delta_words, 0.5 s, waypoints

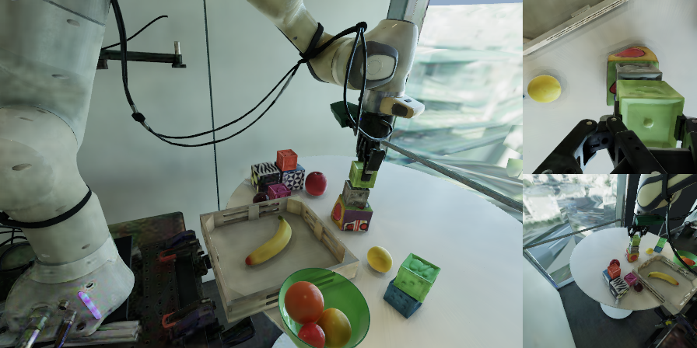R 281 317 599, 1 100 1, 8 -1 100, 49. Camera 488, 1 48 88, 100 -3 0

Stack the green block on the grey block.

R left 3 near 1 tipaway 0 close 40
